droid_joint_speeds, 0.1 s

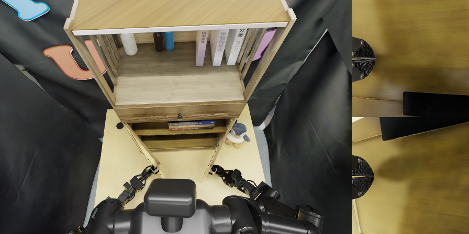R joints 34 -72 27 -103 -36 -30 8, 281 -236 188, 60 68 -43, 75 -66 0, 0. L joints 23 41 -32 -86 19 -43 -9, 294 135 185, 74 -67 -10, -67 -74 -1, 0. Camera 24 -26 1427, 44 0 -90, -3 -100 -2

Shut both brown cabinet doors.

[-0.18, 0.35, 0.04, -0.39, 0.11, 0.61, -0.47, 1.00, -0.10, -0.36, -0.02, -0.17, -0.30, 0.45, 0.48, 1.00]
